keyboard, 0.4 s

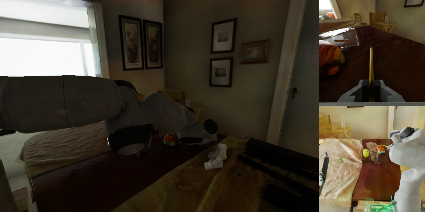R 207 458 841, -7 66 75, 100 0 10, 7. Camera 480, 0 27 96, 100 0 0

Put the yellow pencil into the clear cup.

> a54 r76 s17 k11 e4 l1 x3
